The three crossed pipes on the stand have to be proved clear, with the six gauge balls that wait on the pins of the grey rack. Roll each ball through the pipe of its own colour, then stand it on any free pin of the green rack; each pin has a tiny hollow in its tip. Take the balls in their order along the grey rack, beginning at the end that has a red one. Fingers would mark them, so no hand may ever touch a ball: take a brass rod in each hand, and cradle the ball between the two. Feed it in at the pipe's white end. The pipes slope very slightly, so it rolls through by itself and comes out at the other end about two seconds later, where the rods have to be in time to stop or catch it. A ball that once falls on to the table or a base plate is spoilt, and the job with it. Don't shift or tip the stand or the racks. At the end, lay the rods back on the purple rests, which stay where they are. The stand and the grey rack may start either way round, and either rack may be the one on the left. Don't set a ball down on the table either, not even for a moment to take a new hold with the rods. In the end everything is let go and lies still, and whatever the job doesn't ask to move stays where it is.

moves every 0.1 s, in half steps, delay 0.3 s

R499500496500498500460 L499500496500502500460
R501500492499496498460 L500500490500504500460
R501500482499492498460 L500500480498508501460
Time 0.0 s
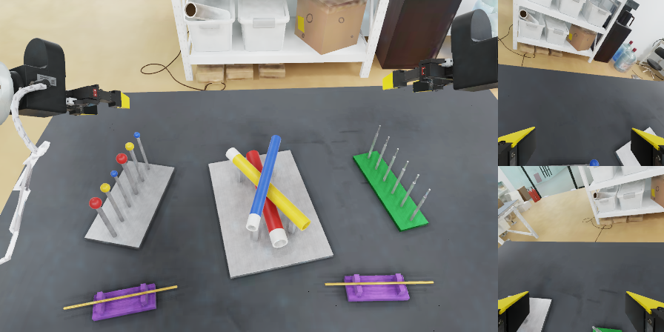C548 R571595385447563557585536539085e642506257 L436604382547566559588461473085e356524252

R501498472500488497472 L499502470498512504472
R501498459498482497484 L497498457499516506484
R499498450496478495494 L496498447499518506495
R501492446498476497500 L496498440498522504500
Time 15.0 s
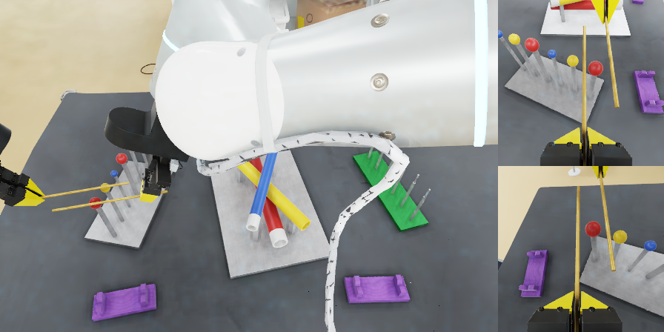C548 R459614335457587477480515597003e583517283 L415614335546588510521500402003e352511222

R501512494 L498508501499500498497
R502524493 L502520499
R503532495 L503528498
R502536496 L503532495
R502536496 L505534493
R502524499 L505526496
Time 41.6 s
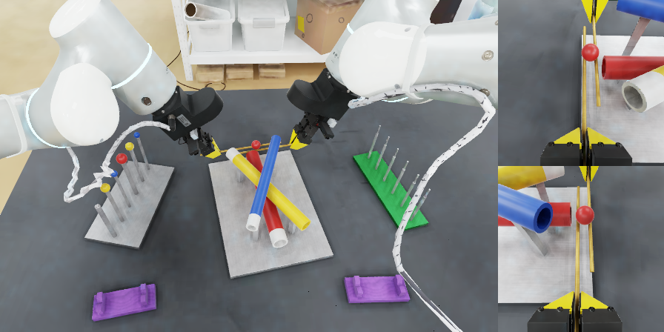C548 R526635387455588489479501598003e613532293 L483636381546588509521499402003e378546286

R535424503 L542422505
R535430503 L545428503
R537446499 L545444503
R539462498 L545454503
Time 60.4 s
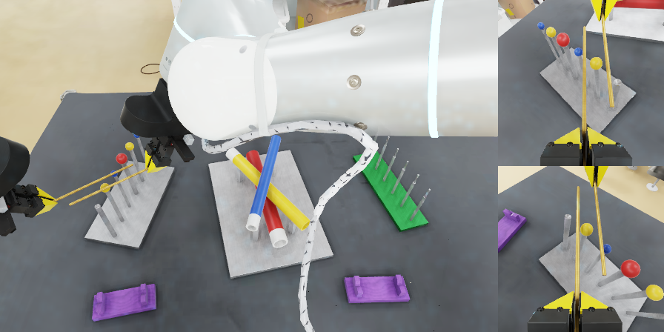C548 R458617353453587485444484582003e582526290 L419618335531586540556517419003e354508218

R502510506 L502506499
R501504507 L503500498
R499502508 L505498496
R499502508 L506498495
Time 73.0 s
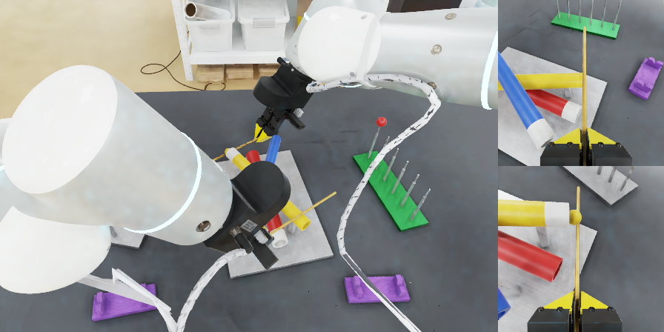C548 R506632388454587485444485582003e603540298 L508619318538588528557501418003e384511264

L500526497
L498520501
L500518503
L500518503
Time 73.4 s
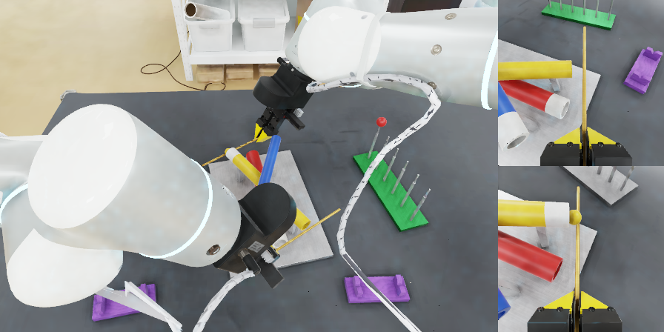C548 R506632388454587485444485582003e603540298 L510626316539588527556500417003e387513268

L498516501
L498512501
L498512501
L500512503
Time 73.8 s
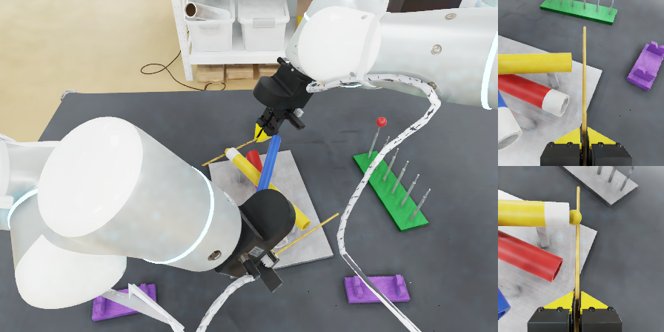C548 R506632388454587485444485582003e603540298 L510629316539588527556500417003e388514270

L500508503
L498506501
L498504504
L498502501
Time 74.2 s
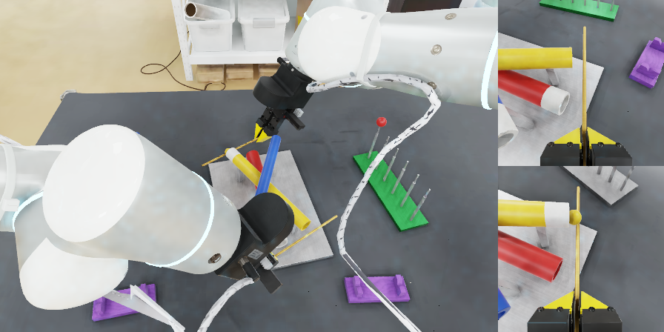C548 R506632388454587485444485582003e603540298 L510631316539588527556500417003e389515271

hold
hold
hold
hold
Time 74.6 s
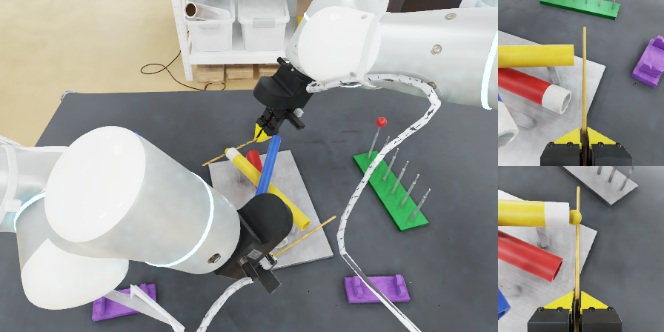C548 R506632388454587485444485582003e603540298 L509632316539588527556500417003e389516271

R500498500
R502498499
R502496496 L500498500
R503494495
R503494495
R503494495
R502494496
R500494500
R498494501
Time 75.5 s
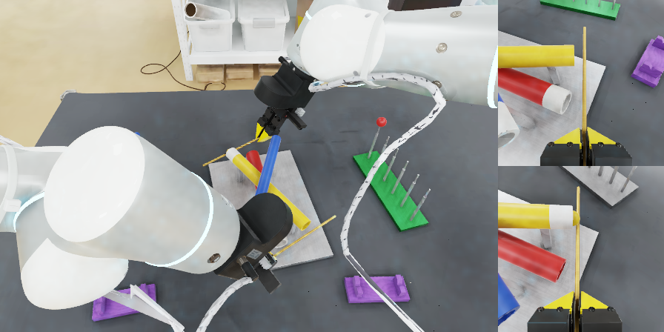C548 R507631387454587485444485582003e604539297 L509632317539588527556500417003e389516271

R497482505
R493470508
R497446502
R503430490
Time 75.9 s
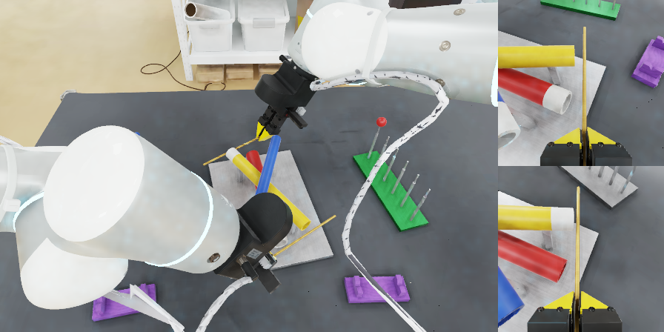C548 R508630387454587485444485582003e604538297 L509632317539588527556500417003e389516271

R504444492
R516462478498500501498
R528480455496498498498
R540488444496498498498
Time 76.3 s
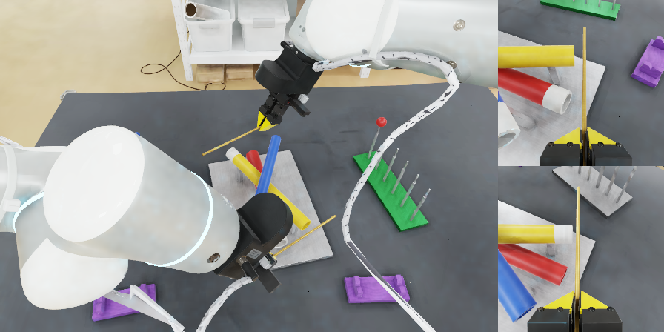C548 R508621387454587485445485582003e605535295 L509632317539588527556500417003e389516271

R544492443496500498498
R547500440493500498498
R549504439493498498498
R550504440
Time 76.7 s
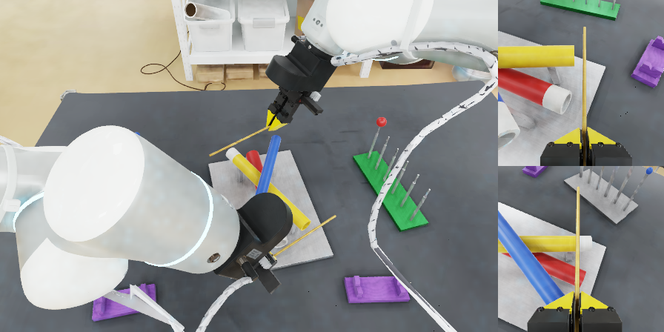C548 R513617380454587483444487582003e612529291 L509632317539588527556500417003e389516271

R548502442496500498498
R550504440495500497498
R548504442495500497498
R548504442495500497498
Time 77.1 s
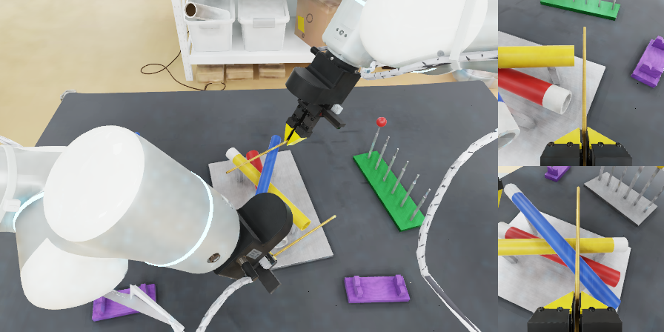C548 R522617369456587480444490582003e622524285 L509632317539588527556500417003e389516271

R550502443
R550502443496500498498
R550502440495500497498
R548504442495500497498
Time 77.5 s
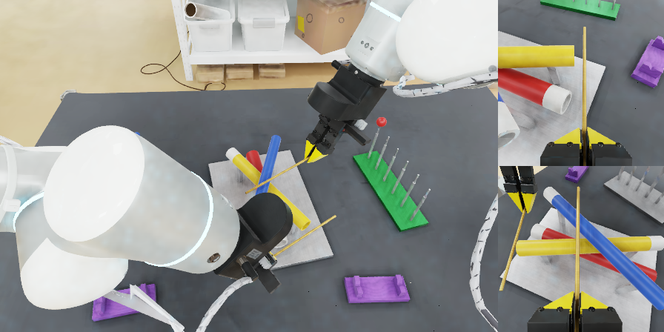C548 R530617358458588478443493582003e630520278 L509632317539588527556500417003e389516271

R548504442495500497498
R547508443
R545510444496500498498
R537524456
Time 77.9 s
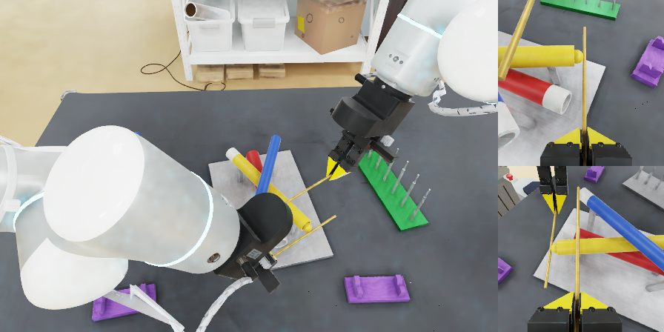C548 R539617347459588475443497582003e638517271 L509632317539588527556500417003e389516271

R527536469
R516530482
R508532491
R503530500
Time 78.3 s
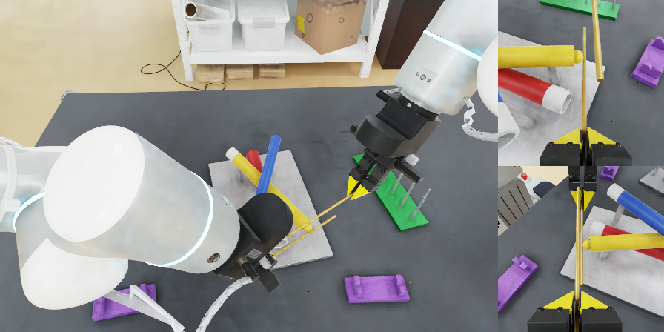C548 R546619338460588474443498582003e644515265 L509632317539588527556500417003e389516271

R502536496
R501534494
R502526496
R499520498
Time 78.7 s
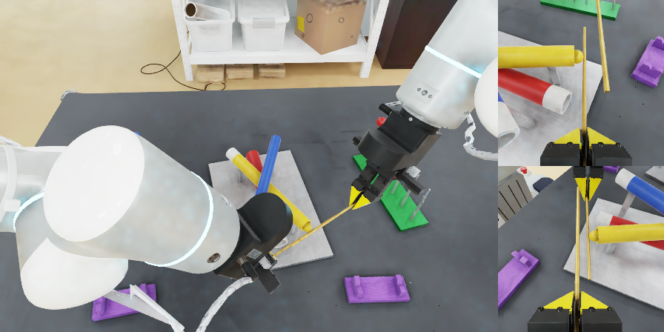C548 R547624337460588474443498582003e645516265 L509632317539588527556500417003e389516271

R500516500
R498516501
R498516501
R498516501
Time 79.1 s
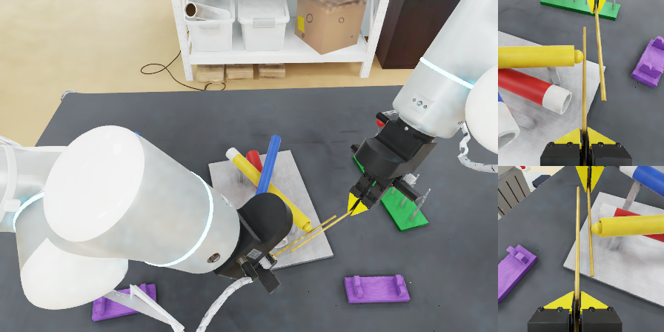C548 R547628337460588474443499582003e644517267 L509632317539588527556500417003e389516271

R500514503
R501510502
R501506502
R500504503
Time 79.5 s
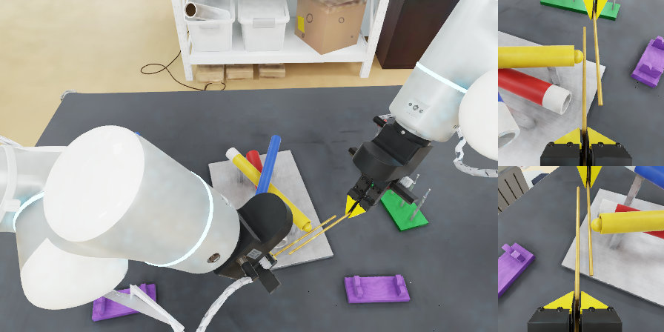C548 R547630337460588474443499582003e644518268 L509632317539588527556500417003e389516271

hold
hold
hold
hold
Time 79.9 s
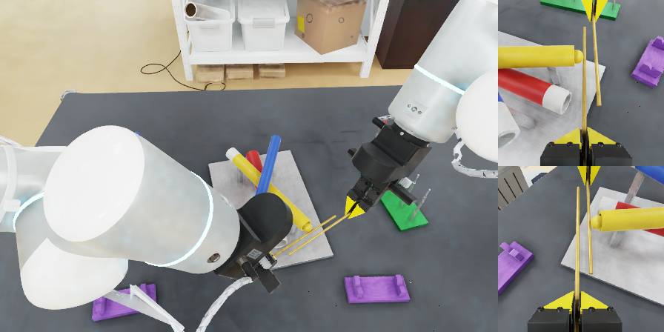C548 R547631338460588474443499582003e643518269 L509632317539588527556500417003e389516271

hold
L500502500
R500500500503500500498
R498502501 L501506502
R500506497 L500508503
R497506502 L497512505
R497508505 L495512509
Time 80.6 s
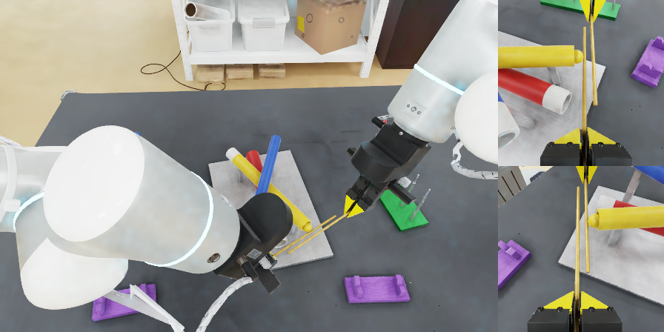C548 R546631338460588474443498582003e643518269 L509632316539588527556500417003e389516271

R497506505 L493510508
R497506505 L493508508
R497508505 L495506509
R498508504 L495506509
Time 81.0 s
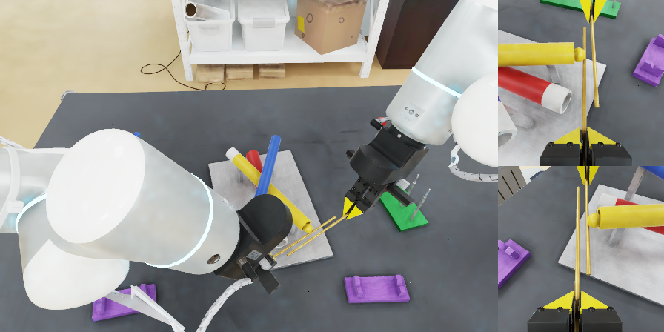C548 R546633338460588474443498582003e643519270 L509633317539588526556500417003e389516272

R498506504 L496504508
R498504504 L497504505
R500502503 L498502504
L498502504
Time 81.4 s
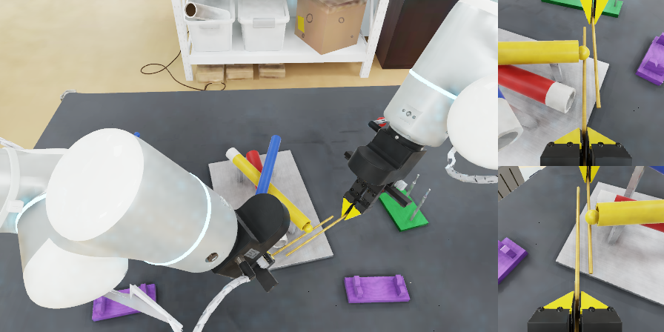C548 R546634339460588474443498582003e642519271 L508634318539588527556500417003e389517272

L498502504
L500502503
hold
hold
hold
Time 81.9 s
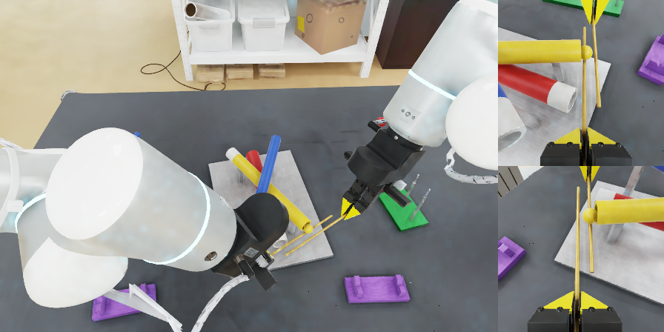C548 R546634339460588474443498582003e642519271 L508634318539588527556500417003e388517273

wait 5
R502500499 L503500498
R504500499 L505500493
R506490498 L511490494
R508480497 L517480492
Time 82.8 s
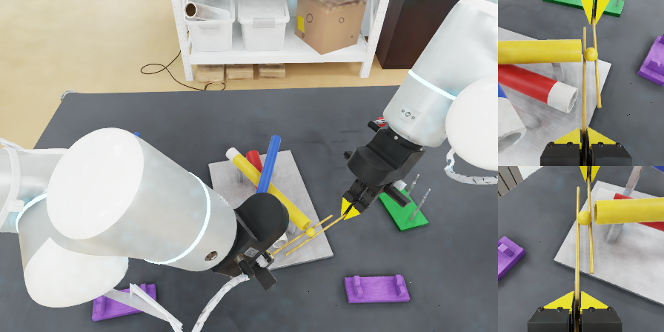C548 R546634339460588475443498582003e642519271 L508634318539588527556500417003e389517273

R514466502 L523466497
R515456506 L524456501
R520442515 L529444505
R524434517 L533434510
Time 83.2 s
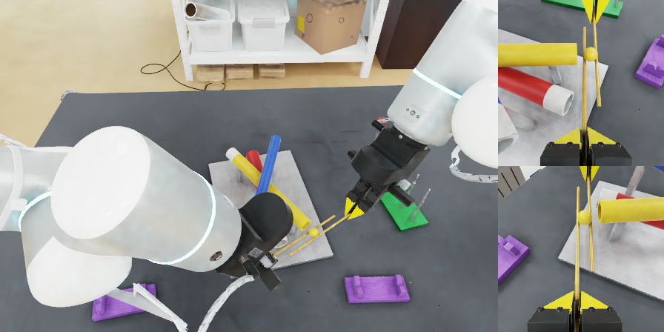C548 R548633339460588474443499582003e643519269 L510633317538589526557500418003e389516272

R528430519 L538428513
R530428519 L541428513
R534434517 L544436511
R535440518 L547444511
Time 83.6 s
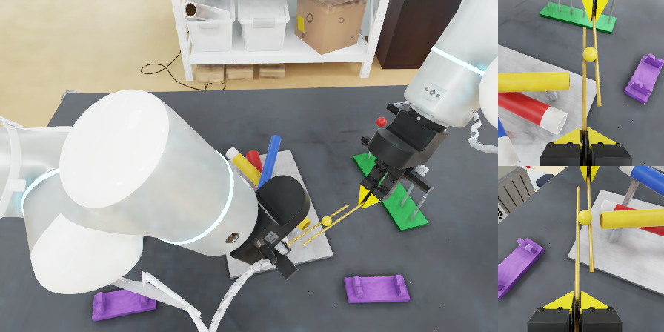C548 R553624340461588473443499582003e646516265 L515624318538589525557499418003e390513270

R538456516 L545456513
R541466516 L546468510
R541480513 L545482508
R542490515 L545490508
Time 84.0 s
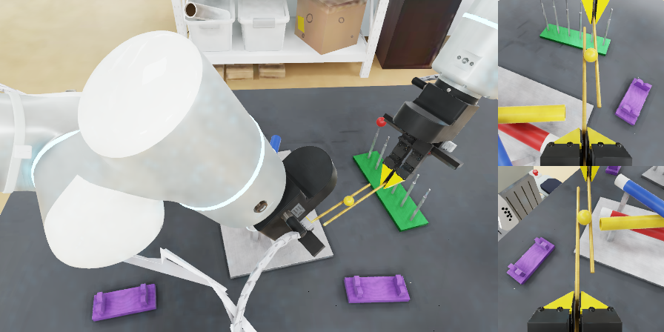C548 R560613342461588474443499582003e649514259 L522613321538589526557500418003e393510268

R542496515 L545494508
R542498515 L545496508
R542498515 L546496510
R544498514 L546498510
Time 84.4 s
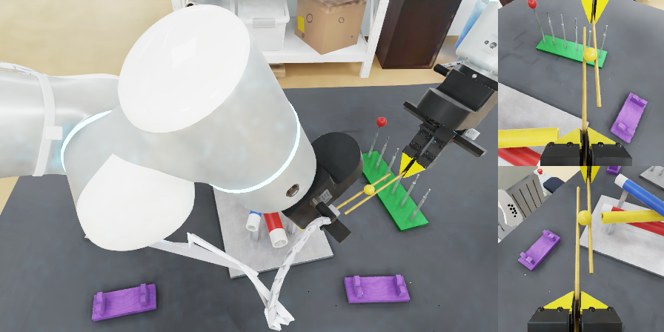C548 R567610344460588474442498582003e652514257 L530610323539588527557500418003e399510271

R542498515 L546496510
R542498515 L545496508
R542498515 L545496508
R542496515 L545496508
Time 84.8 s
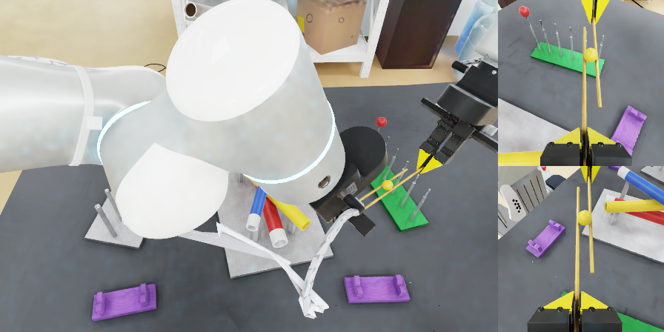C548 R575610347460588474442498582003e653515255 L538610325539588527557500418003e405512274

R542496515 L545496508
R542498515 L546496510
R544498514 L546498510
R544498514 L545498508
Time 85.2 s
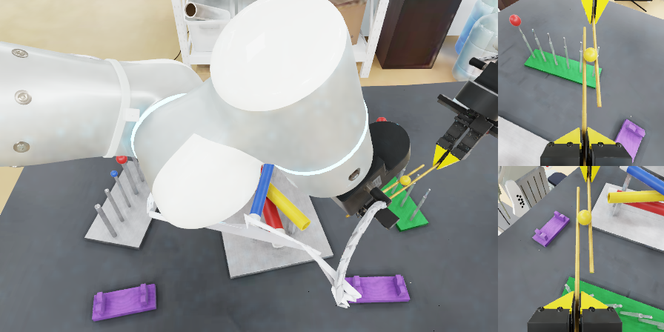C548 R583610349460588474442498582003e655515255 L545610328539588527557500418003e412513277

R540498512 L541498506
R537498512 L539498508
R530506509 L532506508
R525514509 L526516507
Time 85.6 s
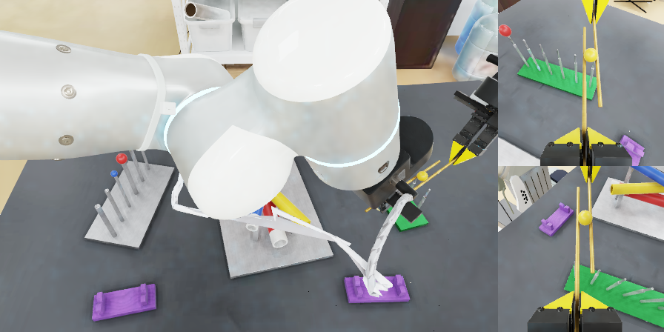C548 R590610351460588474443498582003e656516254 L553610330539588527557500418003e418515279

R518524504 L518526504
R511528501 L511528501
R507528499 L506526501
R503522498 L504518502
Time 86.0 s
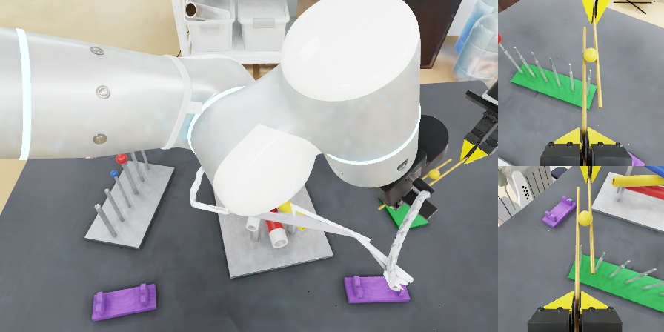C548 R596612353460588475443498582003e657517254 L558612332539588527557500418003e423518281

R502518499 L501516502
R499514498 L501514502
R499514498 L500514500
R499514498 L500512500
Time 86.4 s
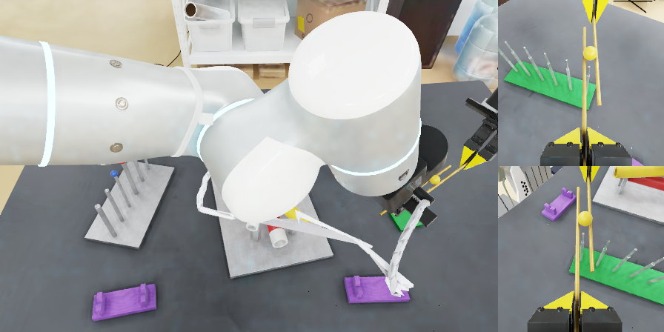C548 R597616353460588475443498582003e657518255 L560616332539588527556500417003e425520282

R500514500 L500510500
R499512498 L500510500
R497510500 L500508500
R497504500
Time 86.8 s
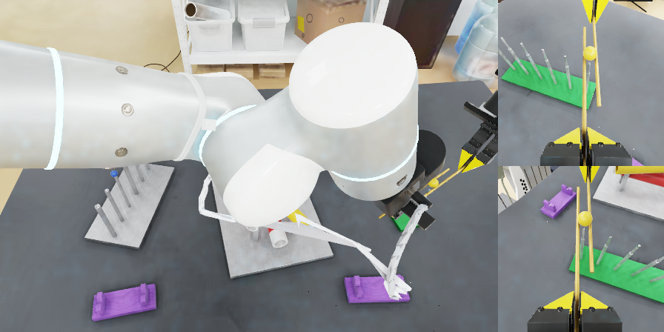C548 R598618353460588475443498582003e657518255 L560619332539588527556500417003e426521283

R498502501 L500500500
hold
hold
hold
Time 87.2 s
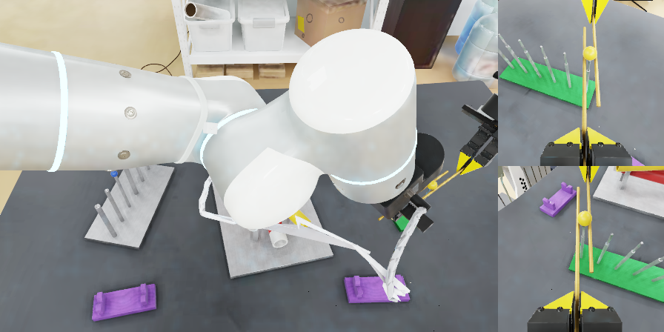C548 R597620353460588475443498582003e657518256 L560620332539588527556500417003e426521283

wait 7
R499500498 L501500502
R499502498 L501502502
hold
R499504498 L502506499
R500504500 L502506499
R500504500 L502504499
hold
hold
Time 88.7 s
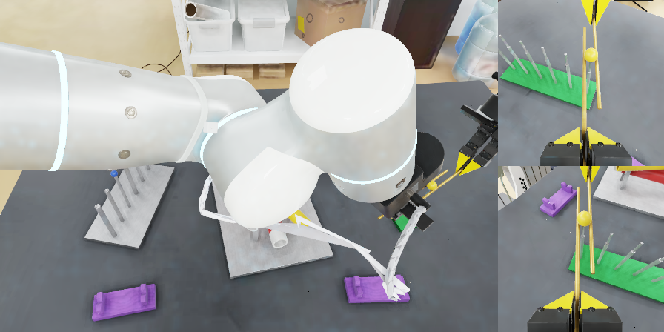C548 R597620353460588475443498582003e656518256 L560620332539588527556500417003e426521284

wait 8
L500502500
R500502500 L501502502
hold
hold
hold
hold
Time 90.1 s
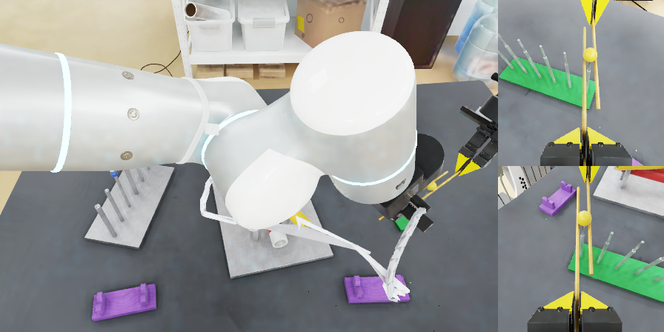C548 R597621353460588475443498582003e656518256 L560621332539588527556500417003e427522284

hold
hold
R500502500 L500502500
hold
hold
R502500499
R500500497 L500502500
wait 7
R502502499 L498502501
R505504496 L498506504
R505504493 L495504507
R507504492 L493502511
R505504493 L495498509
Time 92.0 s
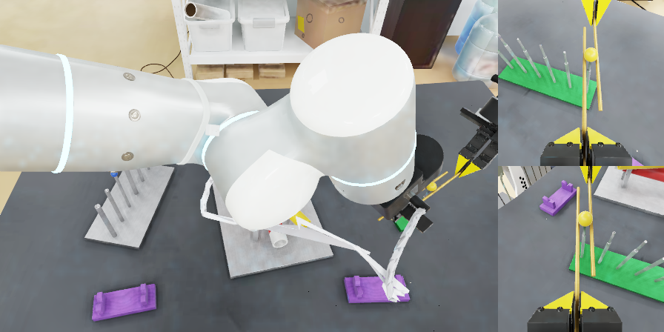C548 R597621353460588475443498582003e657518256 L560621332539588527556500417003e427522284

R503502495 L496496508
R500490500 L500486503
R497478502 L502478499
R497458505 L503456498
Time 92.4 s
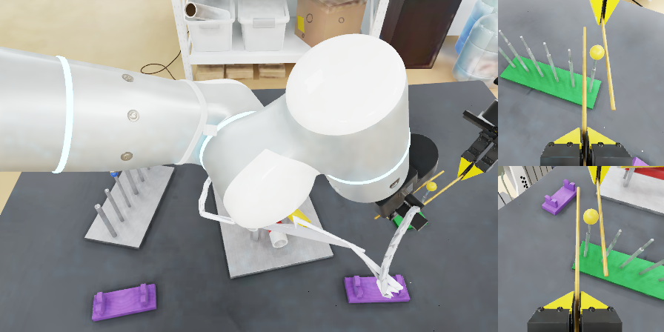C548 R598622351460588475443498582003e657518255 L559622334539588527556500417003e426522284

R494444505 L505442496
R494442505 L503440498
R494448502 L500448497
R483468498501502502498 L487468500500502500497
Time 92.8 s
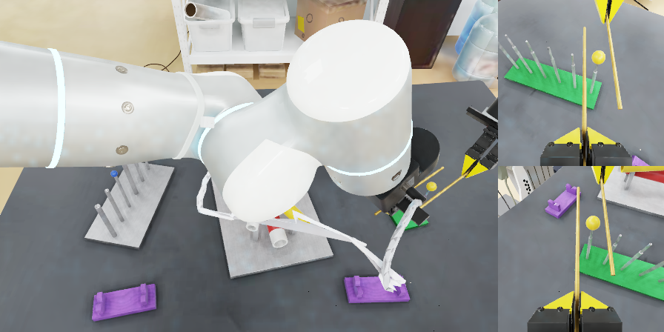C548 R599618351461588474443499582003e657518254 L559618334538589526557500418003e425521283

R475482497 L476484501500504500497
R451494493500506500498 L451494505500508500497
R433498492497508500498 L430498512499510498497
R436500489497504500498 L436498512499506498497
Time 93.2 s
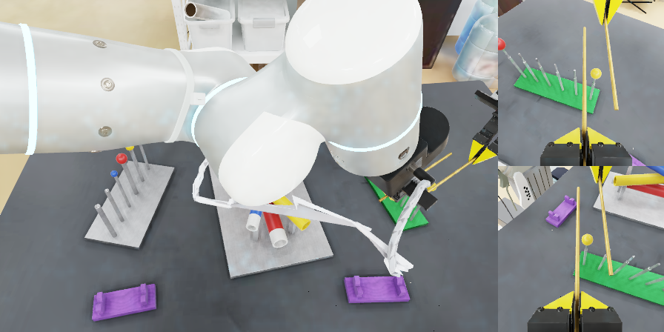C548 R597610351460588475444498583003e657516252 L558610334539588526556501417003e422518281

R435502492496504498498 L435498511499506498497
R430500492496508498498 L432496507499510498497
R425500492496506498498 L426498510497508500497
R423500489496506498498 L424498514497506500497
